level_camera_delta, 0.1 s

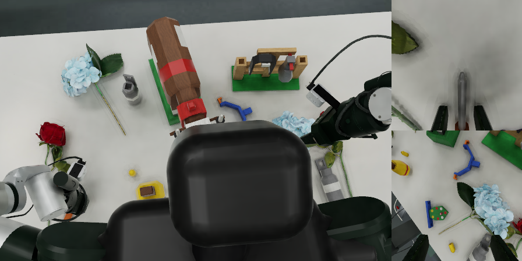R 295 968 215, -49 87 -3, 65 39 65, 76. L -359 1173 48, -2 100 -6, 95 0 -31, 29. Camera 1192, 0 98 22, 100 0 0

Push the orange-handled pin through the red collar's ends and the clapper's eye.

R500500500500500500501 L500502499500500500499
